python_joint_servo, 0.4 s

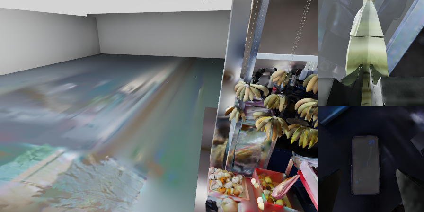R joints -71 84 35 20 -3 1, 140 -582 358, 34 -81 -48, -93 -37 -4, 86. L joints 89 87 88 -80 30 89, 61 503 477, 49 13 -86, -1 -99 -16, 9. Camera -2254 2560 1298, 89 -19 -41, -21 -98 0
right.servo_j([-1.234, 1.466, 0.612, 0.358, -0.057, 0.009])
right.gripper.move(0.086)
left.servo_j([1.549, 1.526, 1.527, -1.401, 0.517, 1.553])
left.gripper.move(0.009)

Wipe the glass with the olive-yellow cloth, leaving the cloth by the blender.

right.gripper.move(0.087)
left.servo_j([1.283, 1.406, 1.440, -1.324, 0.475, 1.292])
left.gripper.move(0.000)
